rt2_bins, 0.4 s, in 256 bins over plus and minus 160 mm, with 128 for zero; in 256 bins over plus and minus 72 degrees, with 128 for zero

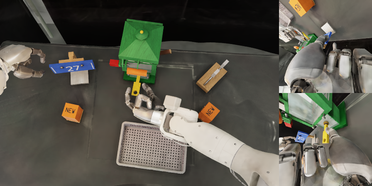R 534 25 79, 95 32 -7, 31 -95 -10, 42, tips -52 -68 200, -49 -120 200, -25 -77 96, -5 -80 91, 13 -87 82. L 587 356 137, 5 -33 -94, 99 14 0, 29, tips -45 76 196, -44 113 195, -25 77 98, -4 79 93, 14 85 83. Camera 237 13 950, 30 0 -95, 1 -100 0

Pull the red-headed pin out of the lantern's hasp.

0 121 128 143 128 128 128 134 128 128 128 128 128 128 128 128 128 128 128 128 128 128 128 128 128 128 128 128 128 169 128 128 128 128 128 128 128 128 128 128 128 128 128 128 128
